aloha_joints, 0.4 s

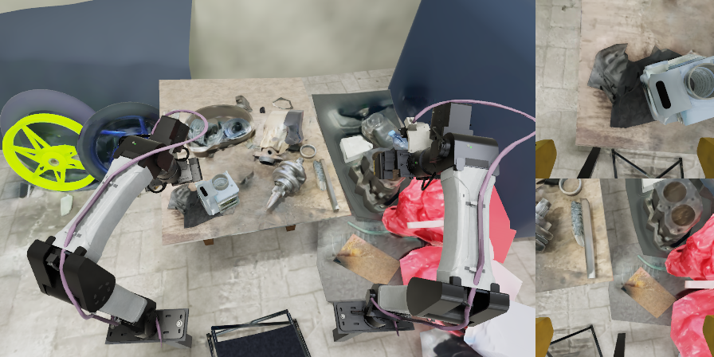R joints -13 77 98 -81 -7 -11, 285 -354 313, 50 1 -87, 0 -100 -1, 94. L joints -21 89 89 -70 -13 -32, 333 224 227, 41 9 -91, 23 -97 1, 89. Camera -130 0 903, 56 -3 -83, -4 -100 1
[-0.362, 1.553, 1.558, -1.213, -0.233, -0.553, 0.94, -0.223, 1.348, 1.709, -1.416, -0.118, -0.188, 1.00]

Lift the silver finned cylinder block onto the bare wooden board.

[-0.482, 1.754, 1.672, -1.209, -0.331, -0.842, 0.89, -0.223, 1.348, 1.709, -1.416, -0.118, -0.188, 1.00]
